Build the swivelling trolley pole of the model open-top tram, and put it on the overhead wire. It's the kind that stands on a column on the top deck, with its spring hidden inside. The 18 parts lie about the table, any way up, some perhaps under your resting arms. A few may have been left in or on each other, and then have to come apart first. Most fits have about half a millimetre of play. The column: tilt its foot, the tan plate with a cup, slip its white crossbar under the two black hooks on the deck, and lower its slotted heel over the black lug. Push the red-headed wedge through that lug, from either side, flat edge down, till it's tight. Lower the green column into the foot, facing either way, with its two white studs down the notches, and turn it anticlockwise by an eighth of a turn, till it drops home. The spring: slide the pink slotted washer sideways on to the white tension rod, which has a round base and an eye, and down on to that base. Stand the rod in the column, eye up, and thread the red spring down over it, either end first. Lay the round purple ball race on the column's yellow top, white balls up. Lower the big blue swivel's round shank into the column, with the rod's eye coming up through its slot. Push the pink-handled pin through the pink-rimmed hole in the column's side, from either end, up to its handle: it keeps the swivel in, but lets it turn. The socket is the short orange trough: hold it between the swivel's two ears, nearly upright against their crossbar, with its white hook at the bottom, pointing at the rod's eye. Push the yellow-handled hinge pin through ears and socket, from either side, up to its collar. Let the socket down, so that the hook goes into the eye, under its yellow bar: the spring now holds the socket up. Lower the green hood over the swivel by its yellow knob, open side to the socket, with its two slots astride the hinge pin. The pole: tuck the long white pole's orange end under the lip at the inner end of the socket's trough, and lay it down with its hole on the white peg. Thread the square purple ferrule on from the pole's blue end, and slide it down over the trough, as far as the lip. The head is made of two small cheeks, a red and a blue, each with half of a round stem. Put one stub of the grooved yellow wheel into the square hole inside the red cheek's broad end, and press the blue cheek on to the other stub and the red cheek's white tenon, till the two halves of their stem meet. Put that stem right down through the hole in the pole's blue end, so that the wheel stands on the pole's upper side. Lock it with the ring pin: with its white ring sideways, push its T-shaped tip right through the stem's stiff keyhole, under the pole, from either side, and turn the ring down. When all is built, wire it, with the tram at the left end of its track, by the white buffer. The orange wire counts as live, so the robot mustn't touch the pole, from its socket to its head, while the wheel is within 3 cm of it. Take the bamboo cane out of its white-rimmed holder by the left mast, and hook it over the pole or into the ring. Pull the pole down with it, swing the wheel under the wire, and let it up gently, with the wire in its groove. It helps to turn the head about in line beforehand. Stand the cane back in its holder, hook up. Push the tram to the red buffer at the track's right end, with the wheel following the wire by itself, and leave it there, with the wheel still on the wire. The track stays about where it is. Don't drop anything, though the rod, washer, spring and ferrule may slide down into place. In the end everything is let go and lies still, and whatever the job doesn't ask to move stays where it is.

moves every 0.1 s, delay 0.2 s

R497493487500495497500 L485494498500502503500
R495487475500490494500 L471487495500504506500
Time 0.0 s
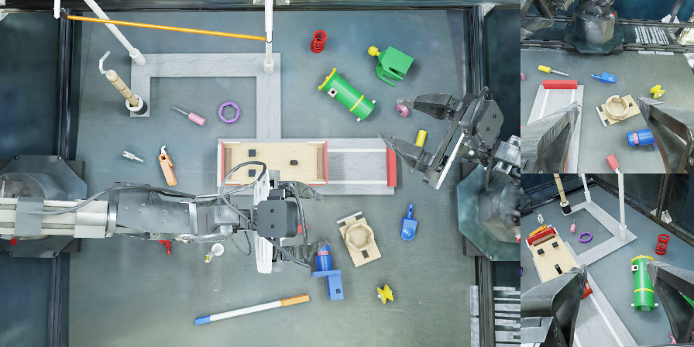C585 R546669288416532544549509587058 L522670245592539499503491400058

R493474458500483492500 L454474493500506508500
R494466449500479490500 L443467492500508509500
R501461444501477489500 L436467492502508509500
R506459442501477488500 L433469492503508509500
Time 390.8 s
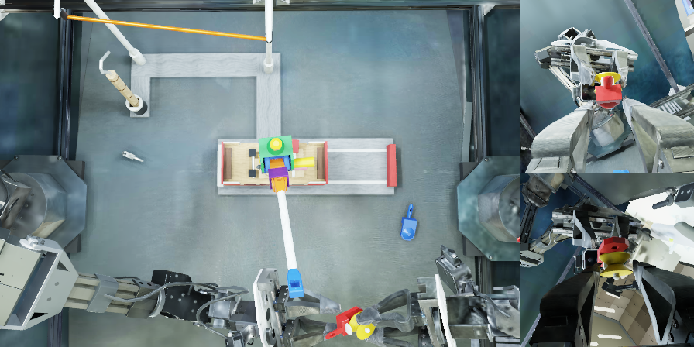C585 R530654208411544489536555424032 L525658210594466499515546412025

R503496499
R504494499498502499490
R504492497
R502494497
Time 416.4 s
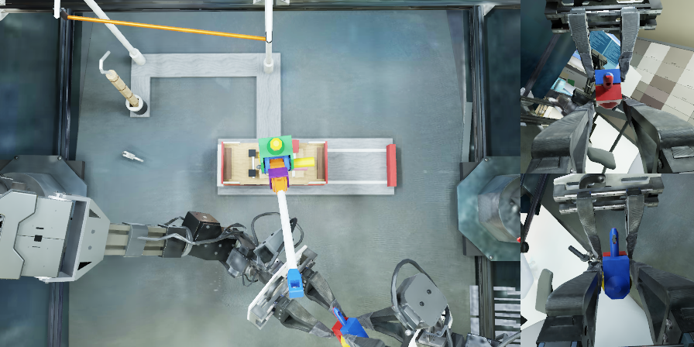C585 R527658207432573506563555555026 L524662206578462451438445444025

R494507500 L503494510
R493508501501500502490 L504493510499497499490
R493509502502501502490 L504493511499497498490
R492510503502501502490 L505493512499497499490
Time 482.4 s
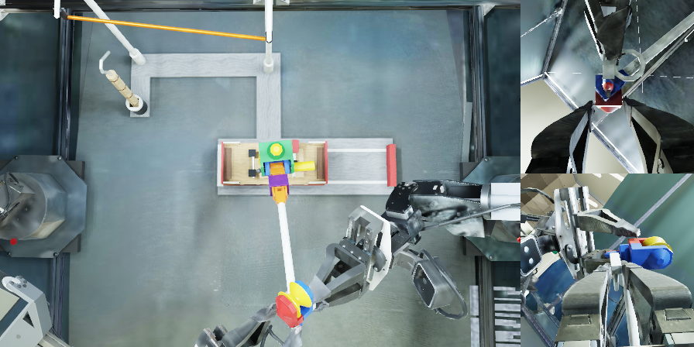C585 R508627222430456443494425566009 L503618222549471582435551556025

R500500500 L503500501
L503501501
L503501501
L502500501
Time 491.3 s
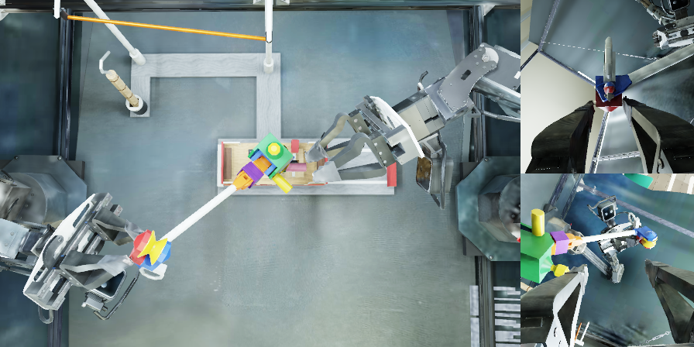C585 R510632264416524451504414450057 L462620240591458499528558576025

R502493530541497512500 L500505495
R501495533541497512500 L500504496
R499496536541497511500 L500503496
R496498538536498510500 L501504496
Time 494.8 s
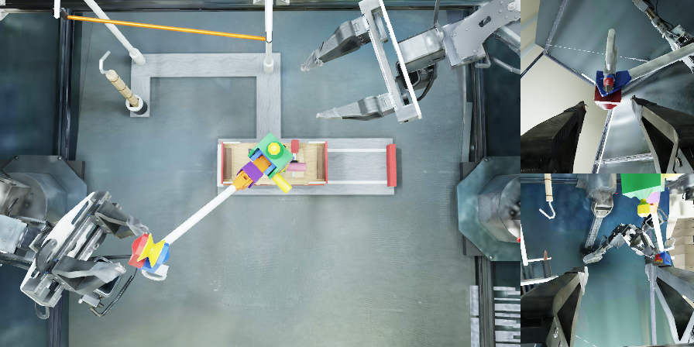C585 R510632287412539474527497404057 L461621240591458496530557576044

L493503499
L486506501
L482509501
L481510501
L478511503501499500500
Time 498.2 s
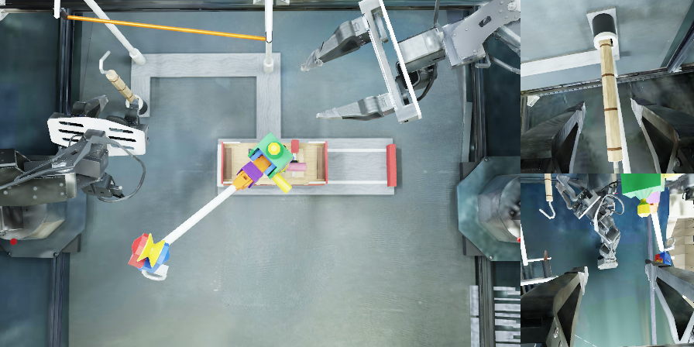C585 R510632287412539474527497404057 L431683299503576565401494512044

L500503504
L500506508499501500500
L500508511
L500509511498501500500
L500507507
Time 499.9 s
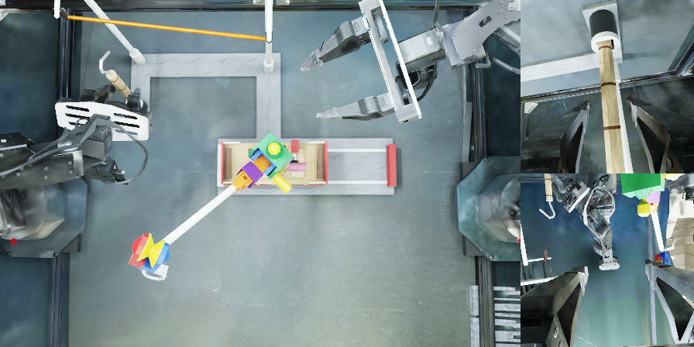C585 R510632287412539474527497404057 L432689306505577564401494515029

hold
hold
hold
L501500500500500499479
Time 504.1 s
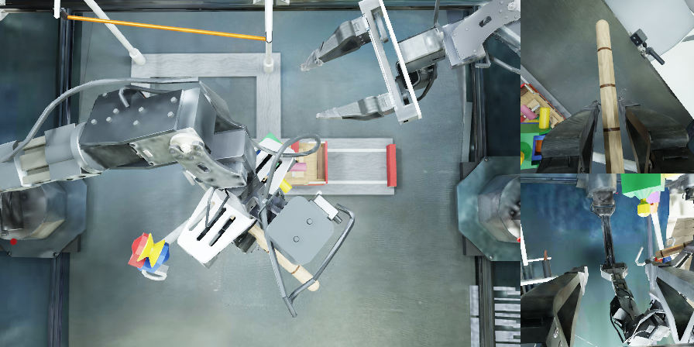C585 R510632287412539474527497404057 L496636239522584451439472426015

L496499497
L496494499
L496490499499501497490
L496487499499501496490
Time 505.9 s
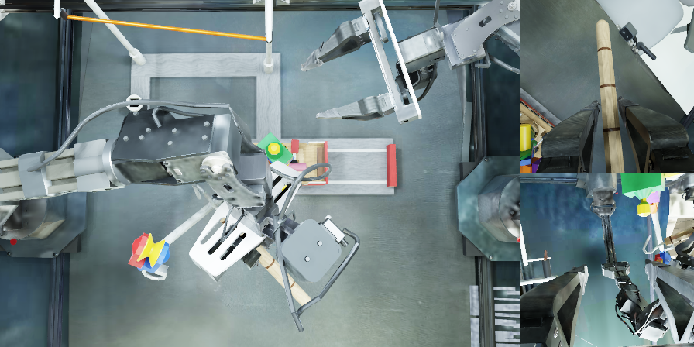C585 R510632287412539474527497404057 L495642235515584448437468430015

L501514491499500499490
L502513490
L504512489
L504512488
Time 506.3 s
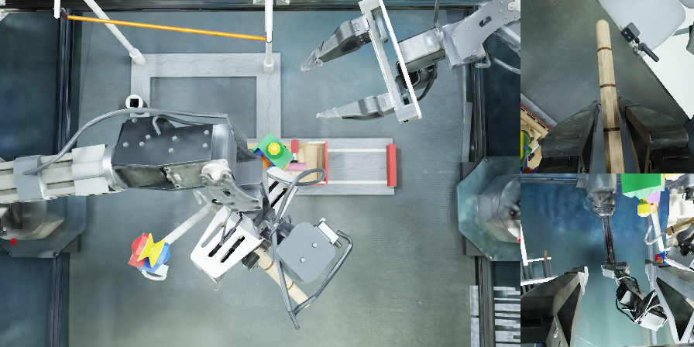C585 R510632287412539474527497404057 L495647233516583447438467429015

L502513488
L500514489
L496513493503503501490
L492510496505505501490
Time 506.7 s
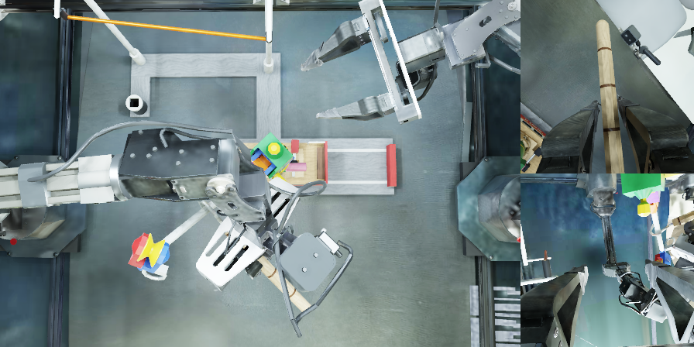C585 R510632287412539474527497404057 L496651230517583447437468429015

L493506498505505500490
L492506500504504501490
L492506500504504501490
L492506500504504501490
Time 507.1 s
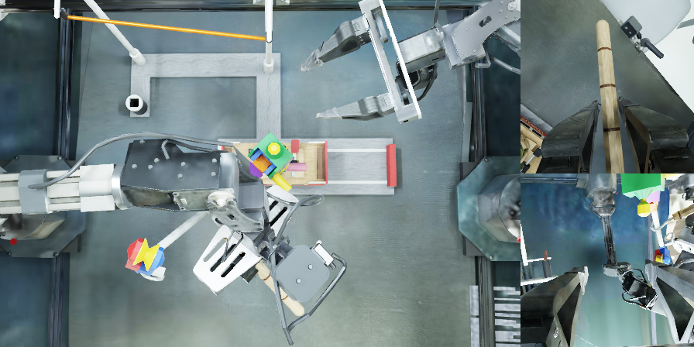C585 R510632287412539474527497404057 L494654229514585450434470431015

L494505500503503501490
L494506500503503501490
L493506500504504501490
L494506501504504501490
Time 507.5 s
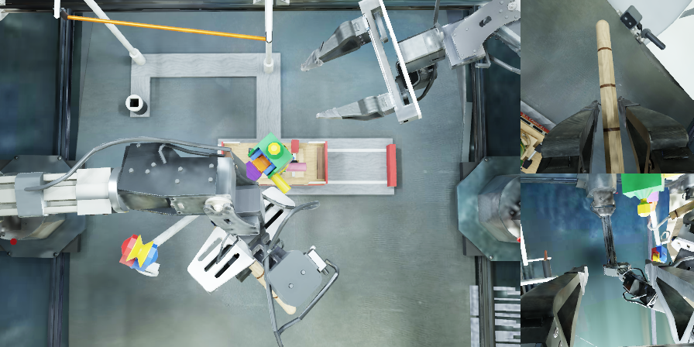C585 R510632287412539474527497404057 L492656230512587452432472432015

L496504500502502501490
L498502499
L498502499
L499502500
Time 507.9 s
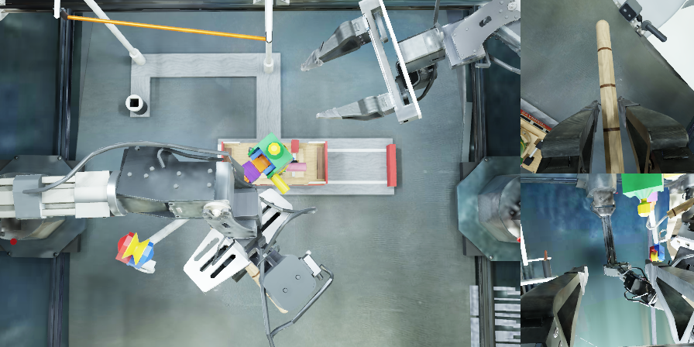C585 R510632287412539474527497404057 L490657230509588454430473434015

hold
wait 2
L494505501503504500490
L489509503506507501490
L482513506509511501490
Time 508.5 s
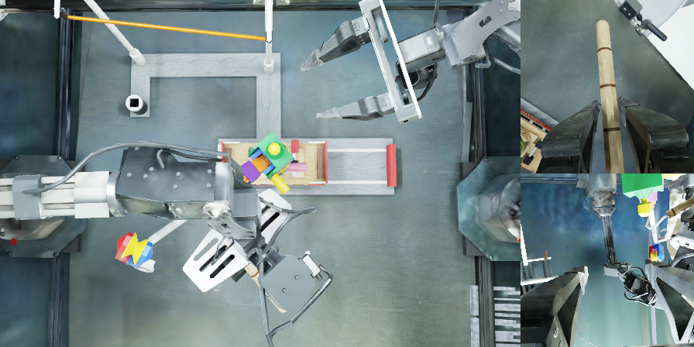C585 R510632287412539474527497404057 L490657230509589455430473434015

L478515509511513502490
L476516513512514502490
L475515515513515502490
L476515517513515502490
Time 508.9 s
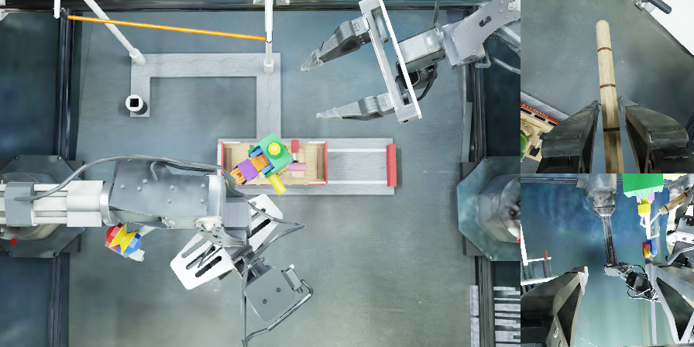C585 R510632287412539474527497404057 L484662232503593464421480442015

L477515518512515502490
L477515520512515502490
L478516521512515503490
L479514523512515502490
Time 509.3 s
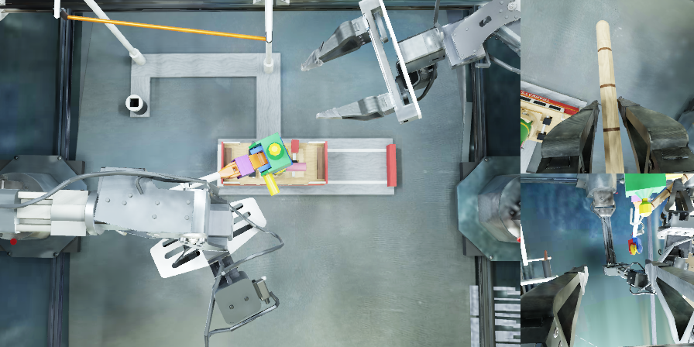C585 R510632287412539474527497404057 L475667237496597478411486456015

L481514524511515502490
L482513526511515502490
L483513528511515502490
L484512529511515502490
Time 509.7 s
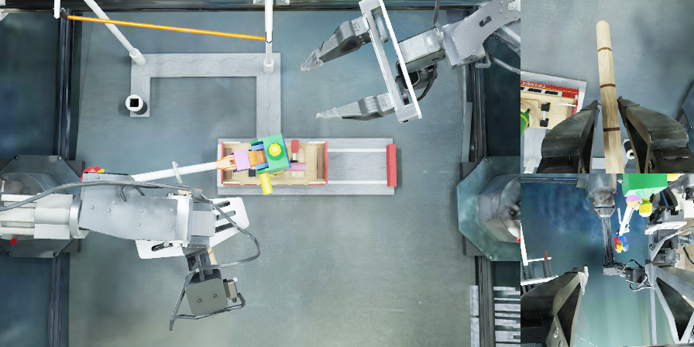C585 R510632287412539474527497404057 L468671245492599492404490473015

L485512530511515502490
L487512530511515502490
L487512531511514502490
L488513533510513502490
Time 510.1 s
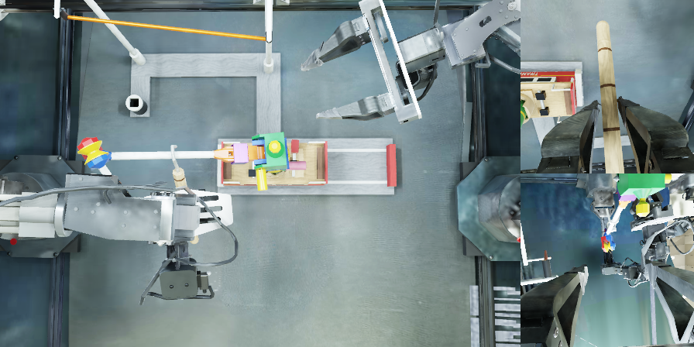C585 R510632287412539474527497404057 L463674253491599507401491492015

L489514534510513502490
L491515535510512503490
L492515533509511503490
L494512524506507502490
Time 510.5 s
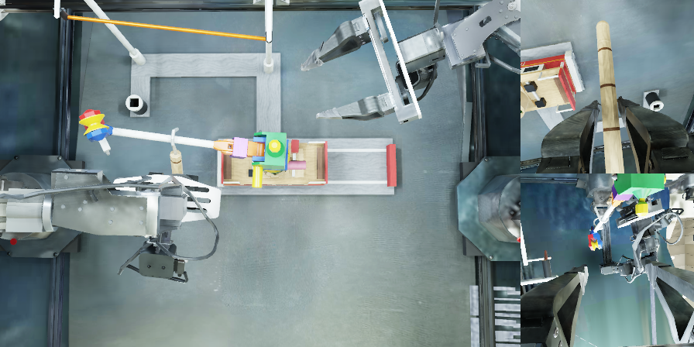C585 R510632287412539474527497404057 L460677263493598519401491510015

L495511522506506502490
L496510521506505502490
L496509521505505502490
L496509518504504503490
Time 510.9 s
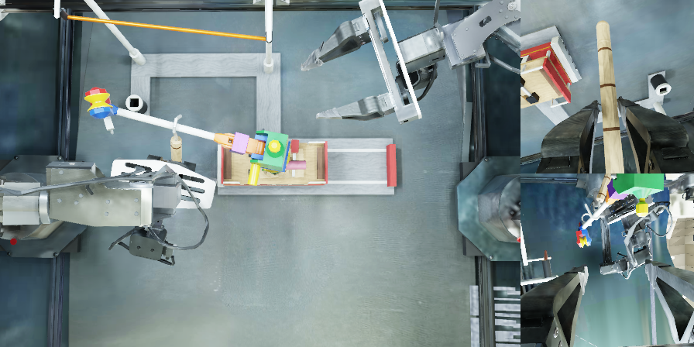C585 R510632287412539474527497404057 L458680270495596527403489521015

L496508516504503502490
L497508515504503503490
L497507514503503503490
L497507515503502503490
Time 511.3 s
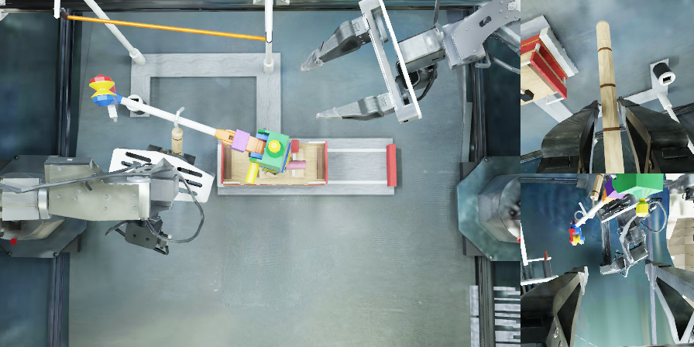C585 R510632287412539474527497404057 L458681274497595532404488527015

L497507515503502502490
L497506512502501502490
L497506509
L497505506
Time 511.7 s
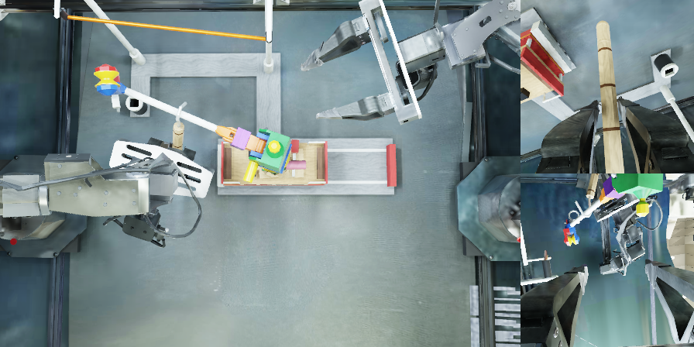C585 R510632287412539474527497404057 L458682277498594534406487531015

L496505506501499502490
L496505506501499503490
L497505505501499503490
L498504505
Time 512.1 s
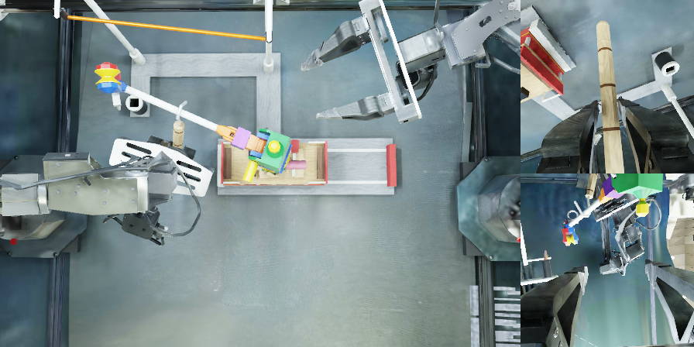C585 R510632287412539474527497404057 L458682278499594535406487532015

L498504503
L498502502
hold
hold
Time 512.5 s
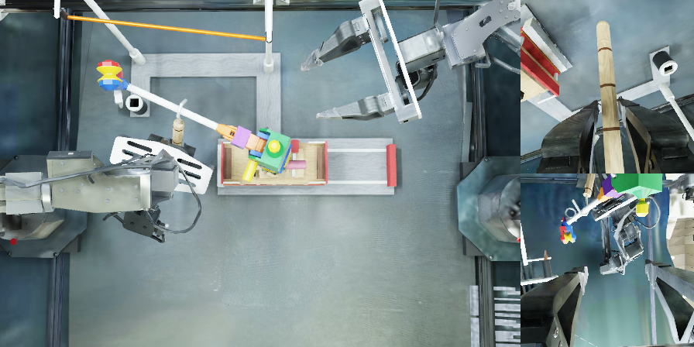C585 R510632287412539474527497404057 L457683279497594535406485531015

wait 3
L500501503501502500490
L501501507502503500490
L501501512504505500490
L502501515504507500490
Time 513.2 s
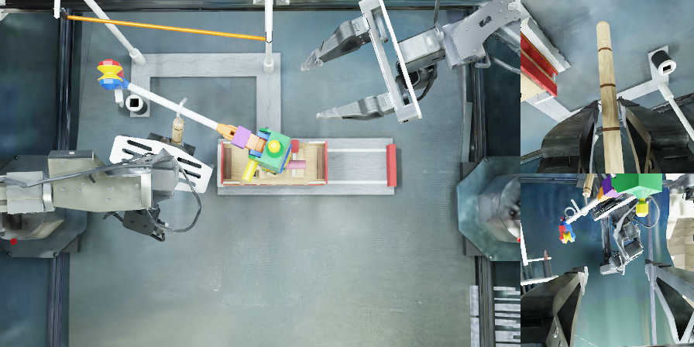C585 R510632287412539474527497404057 L457683280497593536406484532015

L502500517505508500490
L503500518505509500490
L503499518505508500490
L504499516505508500490
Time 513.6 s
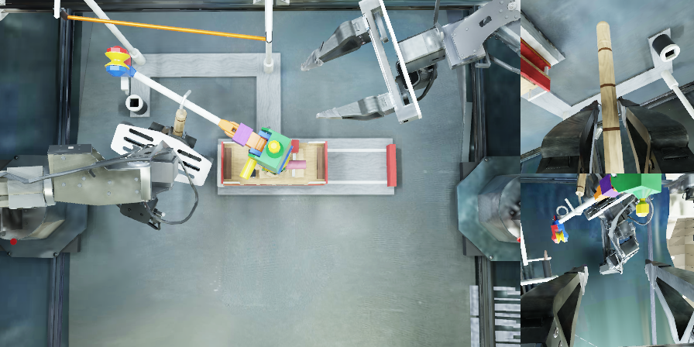C585 R510632287412539474527497404057 L458684285499591541409482538015

L503498511503506500490
L503499509503505500490
L502499509503505500490
L503499509503505500490
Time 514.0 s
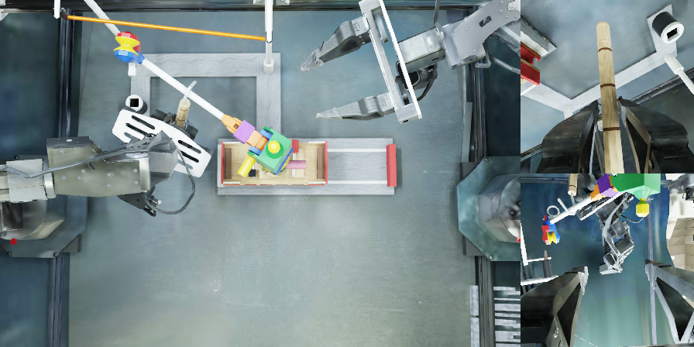C585 R510632287412539474527497404057 L459683290502589545413480544015

L502500507502504500490
L503500507502503500490
L503500507503504500490
L503500507503504500490
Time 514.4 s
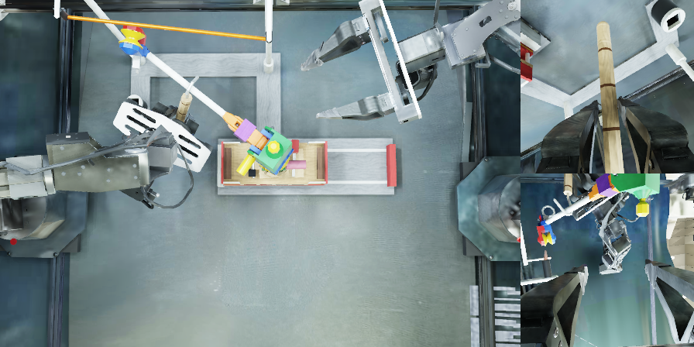C585 R510632287412539474527497404057 L459683293504588547415478548015

L502500505502503500490
L501500502
hold
hold
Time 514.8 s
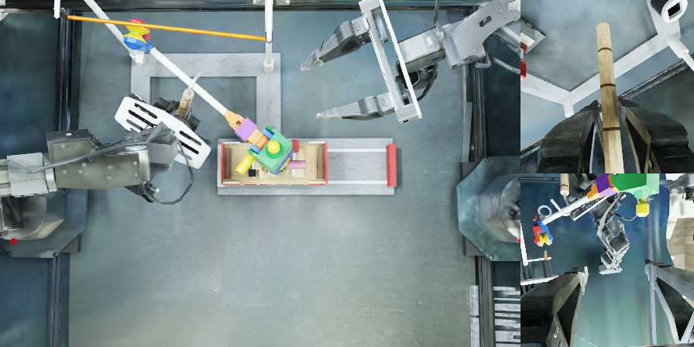C585 R510632287412539474527497404057 L460683296505587549416477549015

hold
L501498500
L502497500500502500490
L502495500
L503493500
L504493500501501499490
L505492500
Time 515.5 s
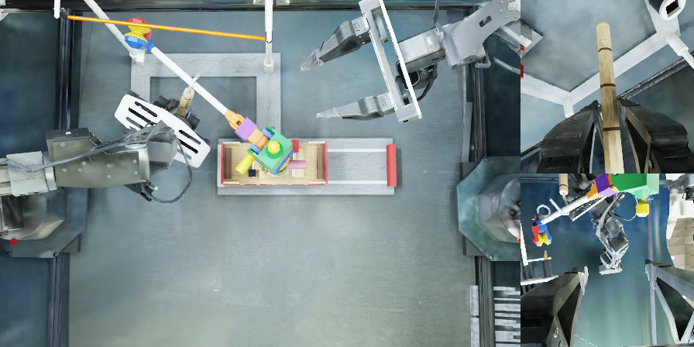C585 R510632287412539474527497404057 L460683296505587550417476551015

L505492500
L505491500
L505491500501502499490
L505491500
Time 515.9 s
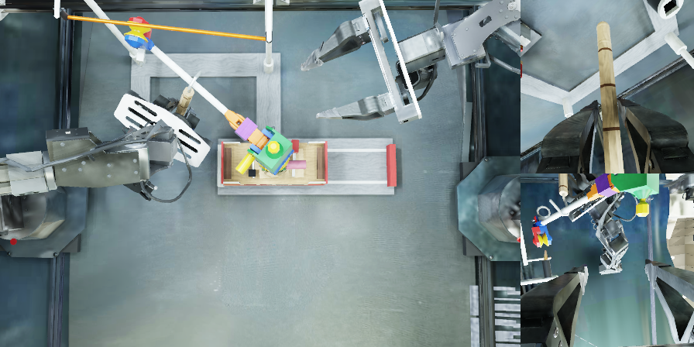C585 R510632287412539474527497404057 L460683296505587550417475551015

L506491500
L506491501
L506490500501502498490
L505490499
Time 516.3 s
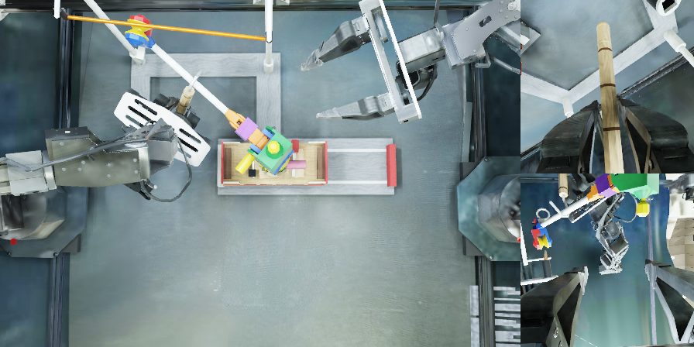C585 R510632287412539474527497404057 L460682297505586550418475551015

L505489498
L505489498
L506489498
L506489497
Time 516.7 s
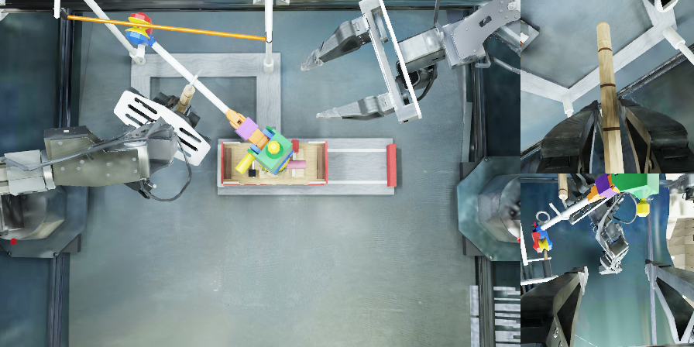C585 R510632287412539474527497404057 L460681297505586550418474552015

L506490497
L506492497
L505492498
L505493498
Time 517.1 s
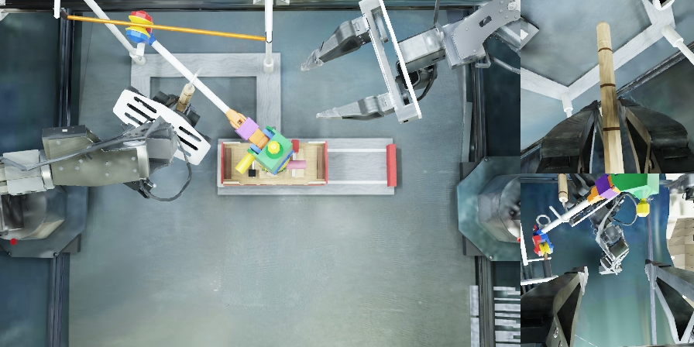C585 R510632287412539474527497404057 L460680297504586551418474551015

L505493497
L504494497
L503496498
L502498498
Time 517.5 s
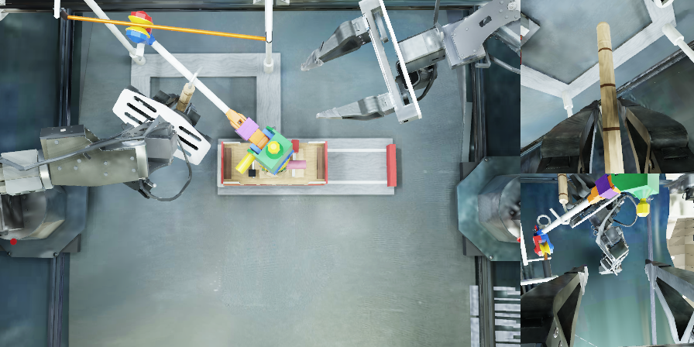C585 R510632287412539474527497404057 L461679297505586551418475551015

L502499499
hold
hold
hold
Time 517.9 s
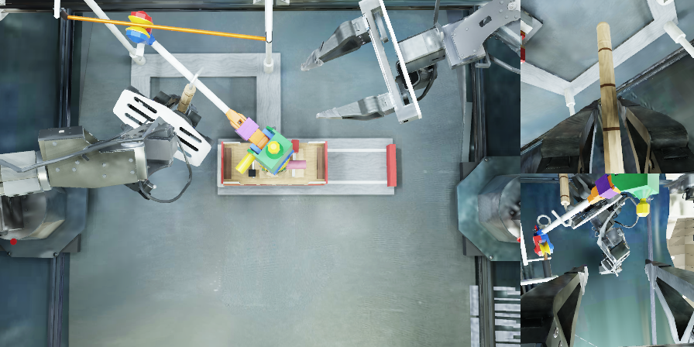C585 R510632287412539474527497404057 L462678296507586551418475552015

hold
L500497498
L500495496
L499491494
L499488493
L499487492
L498488491
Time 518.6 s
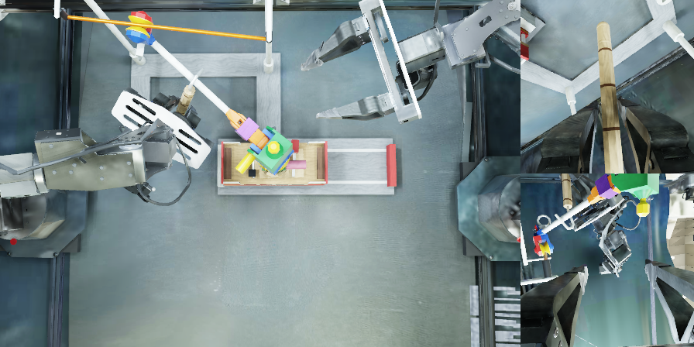C585 R510632287412539474527497404057 L462676295507586551418475552015

L496490490
L496490490
L495491489
L495492488
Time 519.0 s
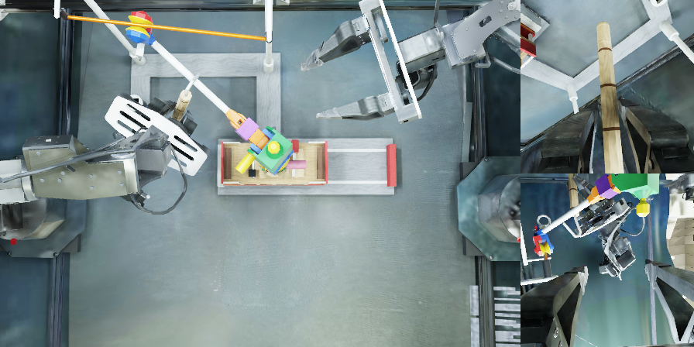C585 R510632287412539474527497404057 L461672292507586551419475553015

L488492484497495496490
L481492482493492493490
L467498502501492493490
L456505524510492494490
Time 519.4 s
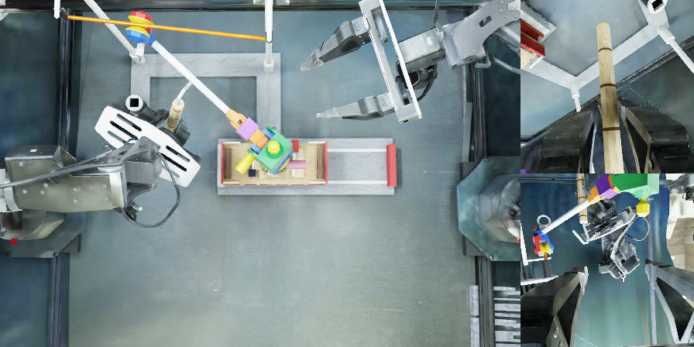C585 R510632287412539474527497404057 L459669288508586550418477552015

L455509533511483490490
L458510533508475484490
L456513534507478489490
L454513536508485498490
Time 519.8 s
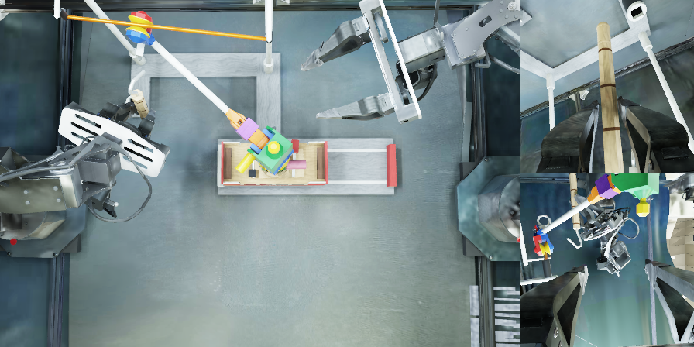C585 R510632287412539474527497404057 L446667293512581557408488537015

L462520529506493498490
L473526519503497493490
L486525509501500493490
L493522504
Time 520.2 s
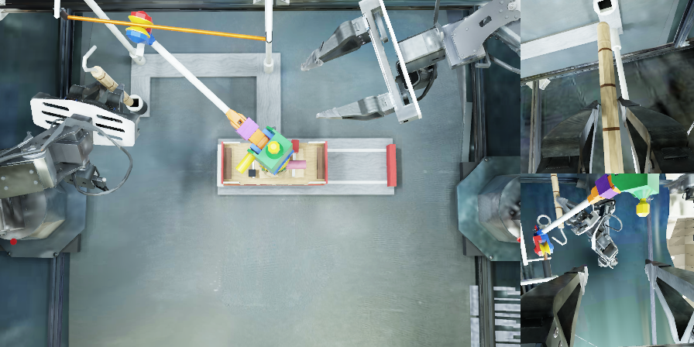C585 R510632287412539474527497404057 L433671303510575565402495521015

L496515501
L496510501
L496508501
L496507501
